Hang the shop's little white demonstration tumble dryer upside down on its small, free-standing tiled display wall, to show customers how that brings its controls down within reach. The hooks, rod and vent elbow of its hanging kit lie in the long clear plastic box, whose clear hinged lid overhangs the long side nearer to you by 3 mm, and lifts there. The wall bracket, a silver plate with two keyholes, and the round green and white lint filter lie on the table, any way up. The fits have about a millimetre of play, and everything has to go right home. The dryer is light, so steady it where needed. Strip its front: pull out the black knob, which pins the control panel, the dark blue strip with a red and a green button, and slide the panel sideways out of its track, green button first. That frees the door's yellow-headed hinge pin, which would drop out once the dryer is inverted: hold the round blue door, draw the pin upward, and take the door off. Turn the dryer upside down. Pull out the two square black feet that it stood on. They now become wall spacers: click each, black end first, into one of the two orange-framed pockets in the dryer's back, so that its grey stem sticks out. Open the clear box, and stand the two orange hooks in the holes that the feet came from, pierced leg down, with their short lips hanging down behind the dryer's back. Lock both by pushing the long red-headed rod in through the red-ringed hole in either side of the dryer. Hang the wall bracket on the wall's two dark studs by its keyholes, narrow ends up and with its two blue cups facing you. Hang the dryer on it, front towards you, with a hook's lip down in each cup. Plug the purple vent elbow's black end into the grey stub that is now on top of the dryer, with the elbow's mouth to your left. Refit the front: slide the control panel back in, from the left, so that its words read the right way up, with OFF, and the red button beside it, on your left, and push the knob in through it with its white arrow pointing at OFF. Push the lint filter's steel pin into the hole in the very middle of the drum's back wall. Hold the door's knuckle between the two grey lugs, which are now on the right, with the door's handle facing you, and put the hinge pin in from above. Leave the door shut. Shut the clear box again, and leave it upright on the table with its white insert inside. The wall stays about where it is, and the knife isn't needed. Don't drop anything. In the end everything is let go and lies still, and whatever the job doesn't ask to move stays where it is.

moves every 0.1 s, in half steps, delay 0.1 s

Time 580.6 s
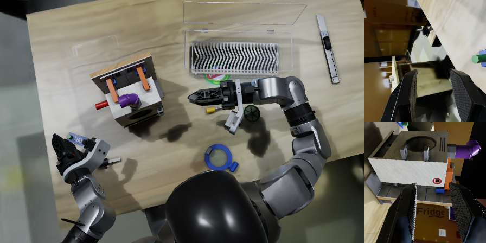C580 R498699296401515493485401499031e567698267 L422712277449540576536590476032e435682203

L491520495498498454500
L491520495498500454500
L493520495500500453500
L495510496500500470500
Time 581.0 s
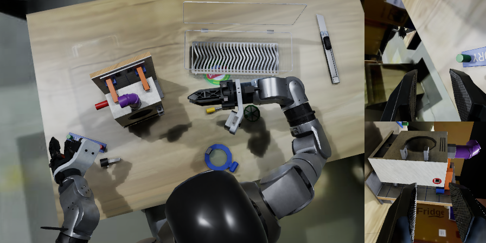C580 R498699296401515493485401499031e567698267 L421717276461555574560576475032e435680200

L495510496500502470500
L496514494500504466500
L496512492500502472500
L498510495500502472500
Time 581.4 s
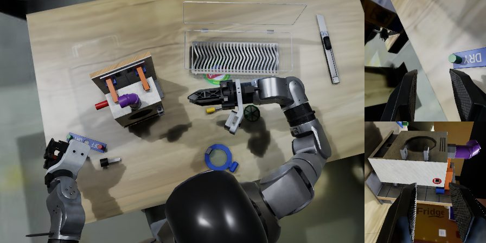C580 R498699296401515493485401499031e567698267 L420719276473561574573563475032e436679198

L498512493499502470500e505512493
L495514492500502470500e507514494
L496510492502502471500
L496510492500504472500
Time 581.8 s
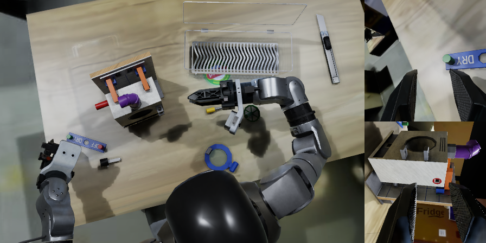C580 R498699296401515493485401499031e567698267 L420720275485564575583550474032e436681197

L500512494500504470500
L500512494501502468500
L500512494503504469500
L498510493503504469500
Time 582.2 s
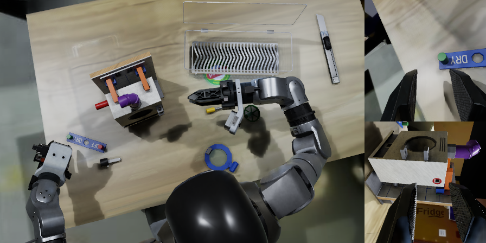C580 R498699296401515493485401499031e567698267 L420723275498566575590535472032e437682198

L500510494504504467500
L503512493503504465500
L504514491502504467500
L504514491499504468500
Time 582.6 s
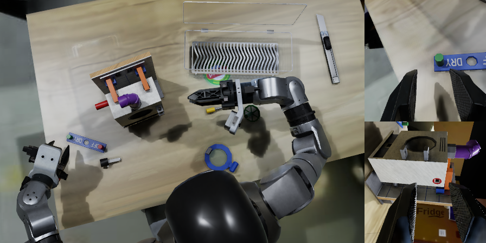C580 R498699296401515493485401499031e567698267 L419724275512562577594518470032e437685200

L502514490500504466500
L504514491501504468500
L504512489501502479500
L504508491499500491500
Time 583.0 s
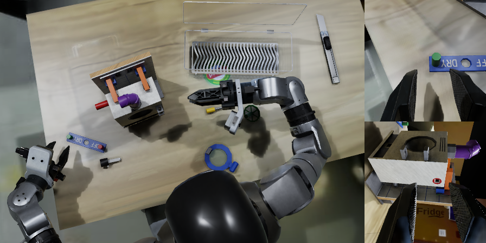C580 R498699296401515493485401499031e567698267 L419725274525558578595502469032e437687204

L504504495
L502504494
L502504494
L504504495
L504504495
L504504495
L504504495
L504504495
L504504495
L504504495
L504504495
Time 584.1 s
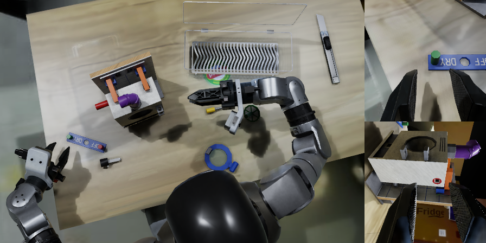C580 R498699296401515493485401499031e567698267 L419725274526557578595500469032e437687204

L501502496
hold
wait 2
L502504505498502499493
L504508512499502497493
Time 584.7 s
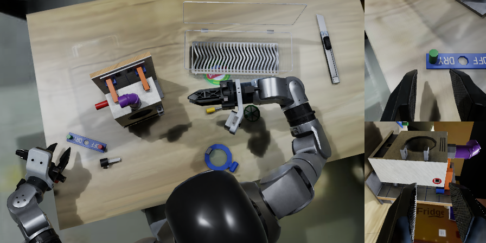C580 R498699296401515493485401499031e567698267 L420726274526557577595499468031e437688204

L505510515
L506516513
L505514510
L502512511
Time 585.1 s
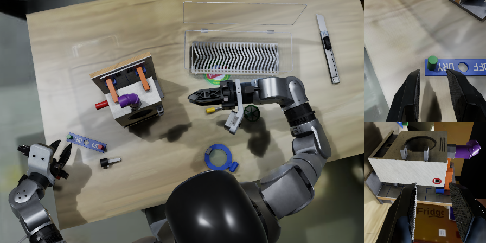C580 R498699296401515493485401499031e567698267 L421726276528556578595497468026e437689206

L503510510
L502508511499502502500
L502508507
L502508507
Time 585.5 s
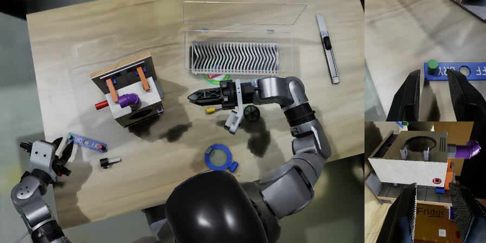C580 R498699296401515493485401499031e567698267 L422728278528557577595497468026e437689208

L504508508
L505508510
L503508510
L503510510
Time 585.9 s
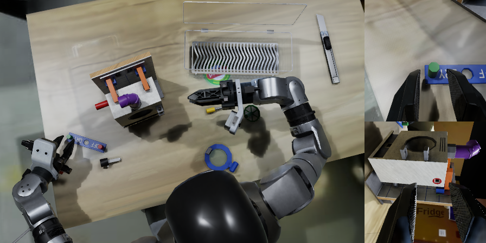C580 R498699296401515493485401499031e567698267 L422729279529557577594497467026e437690209

L503510510
L505510510
L502508511
L503506510
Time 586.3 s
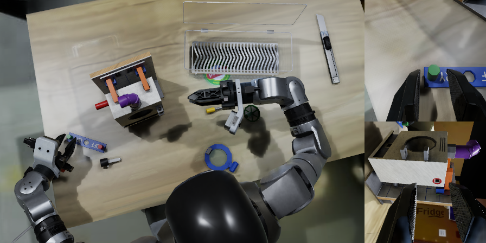C580 R498699296401515493485401499031e567698267 L423730280529557577594496467026e437691210

L502506507
L500504504
L501502503
hold
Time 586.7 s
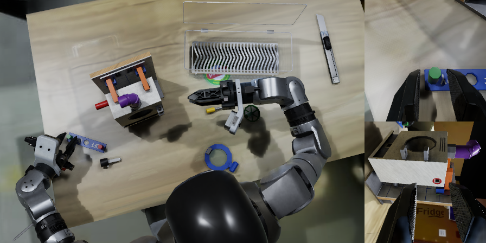C580 R498699296401515493485401499031e567698267 L423730281529557577594496467026e438691211

hold
hold
hold
hold
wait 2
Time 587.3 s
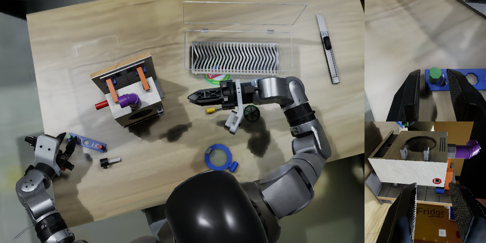C580 R498699296401515493485401499031e567698267 L423731281529557577594497467026e438691211

L501500503500500500475
L501500503500500500475
L499500502500500500488
L500500500501500498491
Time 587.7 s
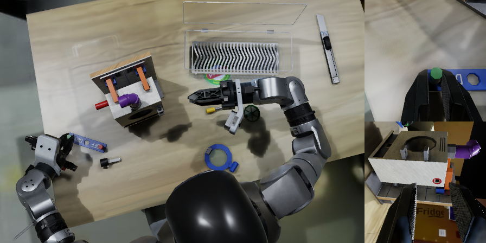C580 R498699296401515493485401499031e567698267 L423731281529557577594497467011e438691211

L500500500501500498491
L498500499500500500491
hold
hold
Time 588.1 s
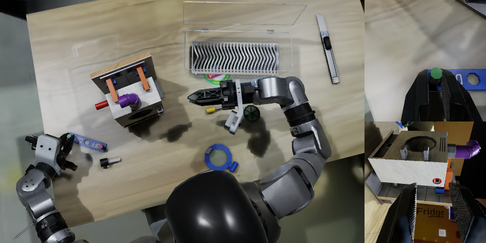C580 R498699296401515493485401499031e567698267 L423731282529557577594498467011e438691211

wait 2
R501500498496502500493 L499488502
R501502498494502500493 L501476503497500501491
R503502499491502501495 L503466503497500503491
R503502499489500500500 L505460504499500504491
R503502499489502500500 L504460506499500502491
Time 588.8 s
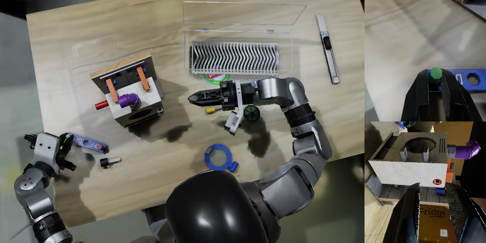C580 R498699295401514493485401502025e567698267 L423728281528560575594499465011e437689210

R504504500490502498500 L505462504499500502491
R504504500487502500500 L509466505495502509491
R505504498485502499500 L515464512493504519491
R504506500481504499500 L519466513490506522491
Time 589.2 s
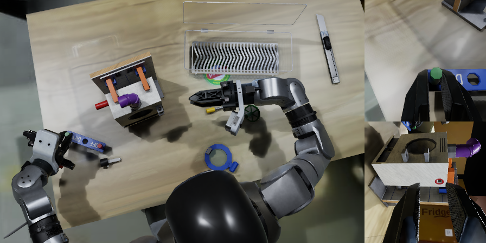C580 R499699295401515493485401507025e568697267 L424722282526563573593502464011e435686209

R504504501487504500500 L516480508490504515491
R503502499487502501500 L514484503489506519491
R505504498483502500500 L515484499485510524491
R505504498483502500500 L513482499486510525491
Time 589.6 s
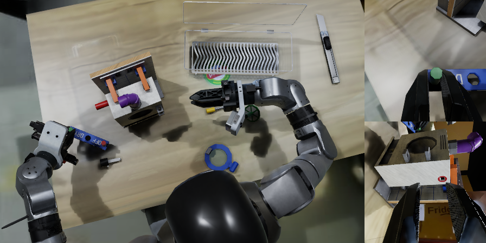C580 R500700295401514494485402516025e569697266 L428718284522570568591510460011e434682210

R506506500479504499500 L515486495484512526491
R506506500477504498500 L517484494482516532491
R506506500484504498500 L511488493486512525491
R505504498483504500500 L511494487486514525491
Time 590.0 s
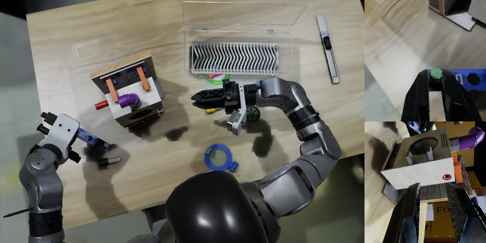C580 R500701295401515494484405527025e571696266 L431714284516578560584521450011e432678213

R505504498478504500500 L512494485486516527491
R506506496475504499500 L515488484484522532491
R507506498475504499500 L515490482483524534491
R507506498475504499500 L512496479483526534491
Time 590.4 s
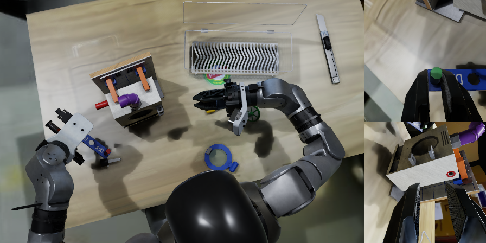C580 R501702295401514494484409538025e572695265 L434712282510585552573529438011e431674214

R507506498473504498500 L512498479483528534491
R507506498473504498500 L510500478483528534491
R508506496473504498500 L510500478486530533491
R508506496475504499500 L510502478486530533491
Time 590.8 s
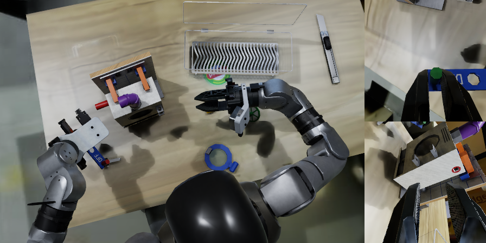C580 R502703295401515494484416551025e574693264 L437711278501591542554535423010e431670216

R507506498475504499500 L510502478486532531491
R507506498475504499500 L511502481488532532491
R509506499473504498500 L507504481489532530491
R510506497473504498500 L508506484489534530491
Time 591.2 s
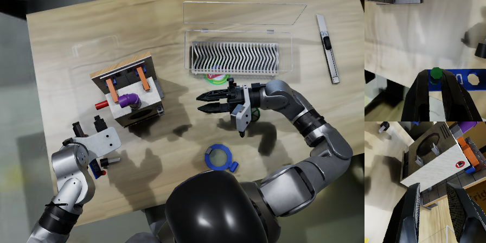C580 R504704294401514494485424564025e575692264 L440712275493593535531536412010e431667216

R507506498475504499500 L508506484489534530491
R508508496475506499500 L509508486491536531491
R507508498475506499500 L507508486491536529491
R510508497473504498500 L507508488491536529491
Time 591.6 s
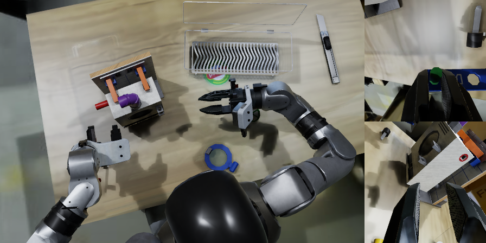C580 R505705294401514494486435574025e576691263 L442713272485594531505532406010e431666217

R507506498473504498500 L508508490492538527491
R510508497473504498500 L508510495492538527491
R508508496475504497500 L510512495493540525491
R509508499475504497500 L511512500495540526491
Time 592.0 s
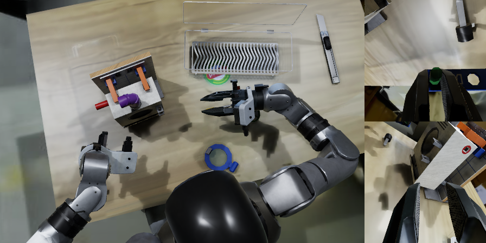C580 R506706293401514494488447584025e577690262 L443715269478593531479526406010e431666217

R508508496475504497500 L511514500495540526491
R508508496473504498500 L511514504495540524491
R508508496473504498500 L511514504495542524491
R509506499475504499500 L512514509496542522491
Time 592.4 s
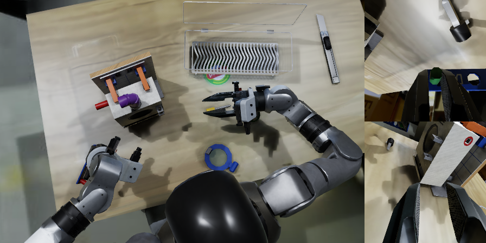C580 R507707293401514494489460591025e578689262 L445717269472590533454518413010e431667218

R510508497475504497500 L511516511496544522491
R510508497475504497500 L511518515499544521491
R508508496474504497500 L508518518499542519491
R508508496475504499500 L509516521500540517491
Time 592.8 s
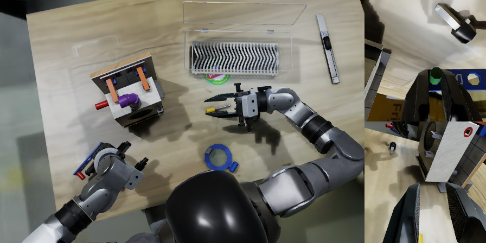C580 R508708293401514495491473596025e579688261 L447720270471588538432509428010e431668219

R508506496477504498500e504502491 L509516521501536515491
R507506498482502497500 L508514520500530511491
R506504500485502499500 L506512519501526509491
R504504500489502500500 L504510517502522507491
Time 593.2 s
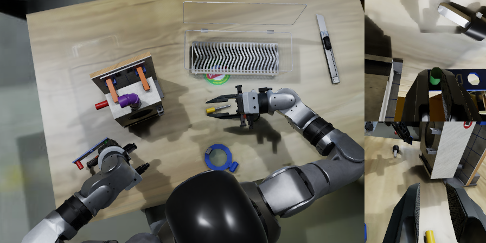C580 R509709292401515494492486599025e580687260 L449722273473586544418503443010e431669221

R504502500489504500500 L504508517502520507491
R506504500490504498500 L503508516502518507491
R504504500490502498500 L503506514502516505491
R504504500492502499500 L504504512502512505491
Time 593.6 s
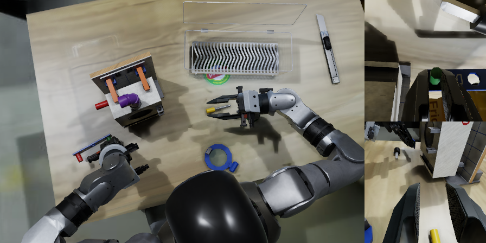C580 R510709292401514495494492599025e580687260 L450724275476585547412501453010e431669222

R504504500494502498500 L508502512501508503491
R504504500494502498500 L510502512501506503491
R505504498494500498500 L507502511501506503491
R503504497494500500500 L507502511501506503491
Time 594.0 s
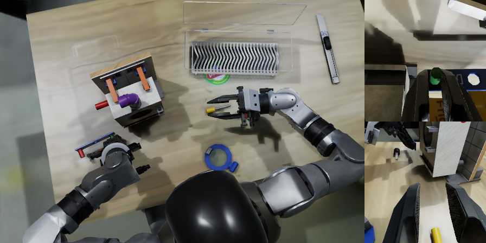C580 R510710292401514495495495600025e580687260 L451725277478584549409500458010e432670224

R505504498494500498500 L507502511
R504504500494502498500 L508502512502504501491
R504504500494502498500 L507500511504504501491
R503504499494502500500 L505500510503506503491
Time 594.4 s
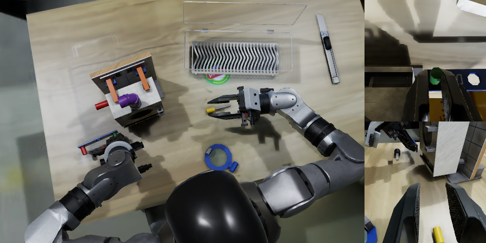C580 R510710292401514495495498600025e580687260 L453725278479584549408499461010e432670225

R505504498494500498500 L508500512503506503491
R505504498 L505500508
R503504499 L502500507
R503504499 L499500504
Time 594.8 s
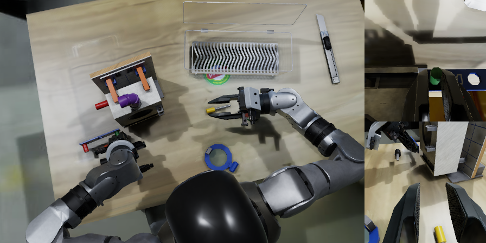C580 R510710292401514495495501600025e580686260 L454725279479584551407499464010e432671226

R503504499 L499500504
L500498504
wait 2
L500500504
L500500504
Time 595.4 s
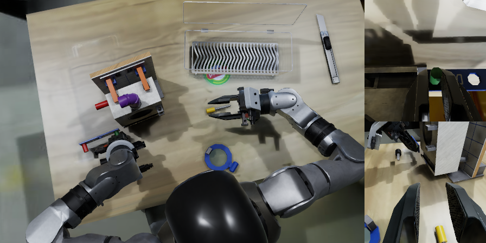C580 R510710292401514495495501600025e580686260 L454725279479584551407498464011e432671226

hold
hold
hold
hold
hold
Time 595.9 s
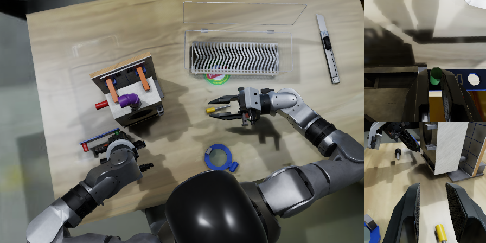C580 R511710292401515495495501600025e580686260 L454725280479583551407498464011e432671226

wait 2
L503500503
L504500506501500498491
L504502508
L503502510503498497491
L502500507
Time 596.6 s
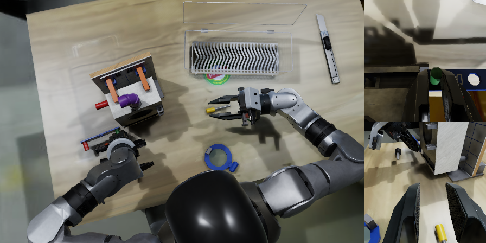C580 R511710292401515495495501600025e580686260 L454726280479583551407499464011e432672227

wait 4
L502500501500502500491
L506500502
L507500503
L507500503
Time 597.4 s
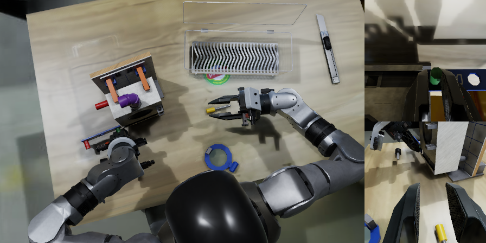C580 R511710292401515495495501600025e580686260 L455726281480583552407501464011e433672227

L506498502
L506498502
L507498503
L507498503
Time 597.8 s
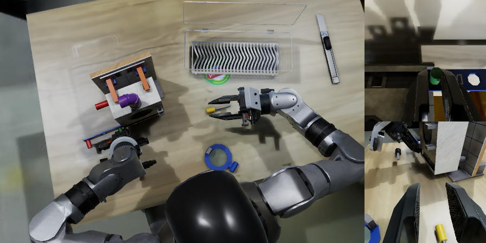C580 R511710292401515495495501600025e580686260 L456726282480583552407500464011e433672228

L509498504
L509498504
L511498504
L509498504
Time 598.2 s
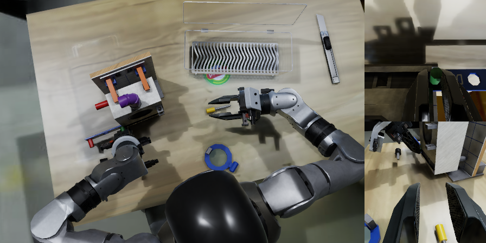C580 R511710292401515495495501600025e580686260 L457726282480583552407500464011e433673229

L511498504
L511498504
L509498504
L506498502
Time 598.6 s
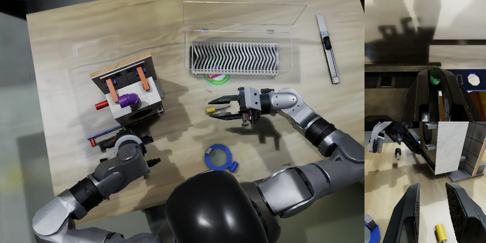C580 R511710292401515495495501600025e580686260 L459726283480583552407500464011e434674230

L504498501
hold
hold
hold
hold
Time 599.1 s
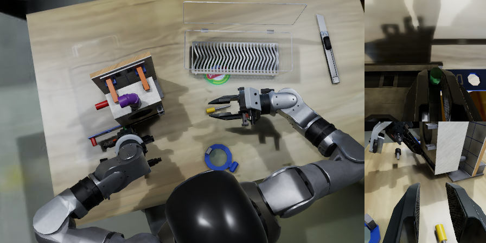C580 R511710292401515495495501600025e580686260 L459726283480583553407500464011e434674231

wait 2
L507500503
L513500505
L519500507
L517500506
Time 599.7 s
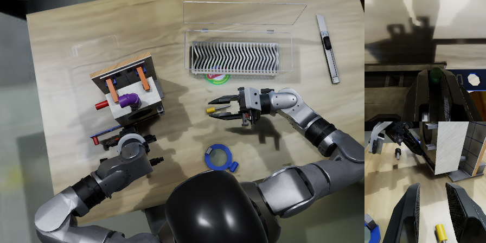C580 R511710292401515495495501600025e580686260 L461726284480583553406500465011e435675232

L509500504
hold
L498500499501500498514
L498500499501500498507
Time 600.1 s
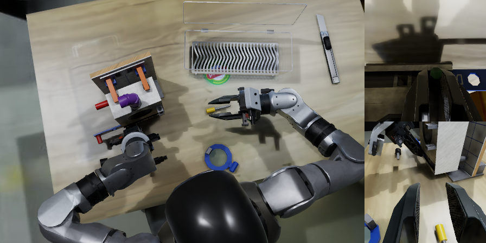C580 R511710292401515495495501600025e580686260 L463726284480583553406500465011e435675234

hold
hold
hold
hold
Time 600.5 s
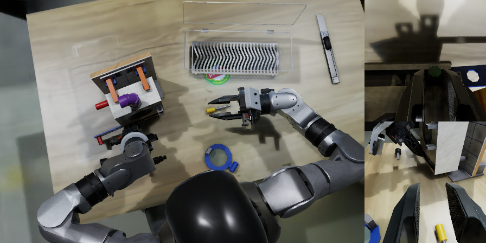C580 R511710292401515495495501600025e580686260 L462725284480582553406500465017e435675234

hold
L512500502
L523500507
L526500510
L524500511
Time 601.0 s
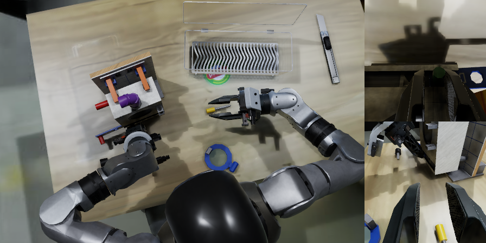C580 R511710292401515495495501600025e580686260 L465726285482583553406501466017e436676235

L519498511
L520498510
L515496510
L514496509
